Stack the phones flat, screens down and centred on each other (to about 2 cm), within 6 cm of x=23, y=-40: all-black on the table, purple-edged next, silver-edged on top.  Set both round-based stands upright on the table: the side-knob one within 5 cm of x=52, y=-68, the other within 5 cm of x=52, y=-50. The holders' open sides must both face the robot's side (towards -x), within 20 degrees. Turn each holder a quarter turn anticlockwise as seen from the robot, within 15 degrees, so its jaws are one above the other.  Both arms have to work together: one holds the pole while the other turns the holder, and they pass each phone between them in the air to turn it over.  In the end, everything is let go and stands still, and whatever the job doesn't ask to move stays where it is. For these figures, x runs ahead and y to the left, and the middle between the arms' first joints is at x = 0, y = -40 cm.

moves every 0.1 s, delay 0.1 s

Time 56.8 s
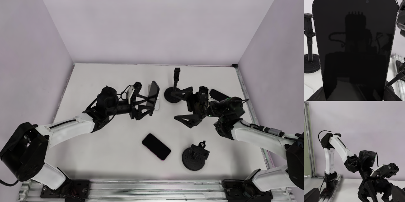C558 R519633325403475496495500600094 L500663344595515526529470409072

R493502514499505500500 L515441468524515481490
R493502514499504500500 L513444469523514481490
R493502514500504500500 L512447469522513483490
R493500513500504501500 L509453473520512484490
R493501513500504501500 L507459476517510486490
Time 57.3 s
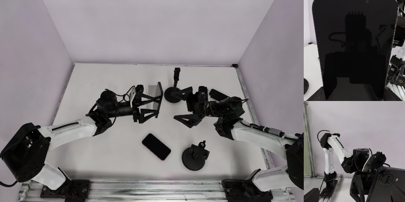C558 R518633325403475496496501600094 L505654337599500515514482403072

R493501513500504501500 L506464479516509487490
R493501513500504501500 L505469481514508489490
R493501513500504501500 L504473484512507490490
R493501513500504501500 L504476485511506491490
R494502511500504501500 L505478486511506492490
